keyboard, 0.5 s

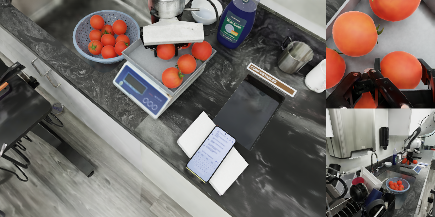R 42 567 441, 7 100 -3, -100 6 -6, 57. Camera 672, 5 91 41, 100 -6 0

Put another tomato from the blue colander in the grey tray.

> d1 x40
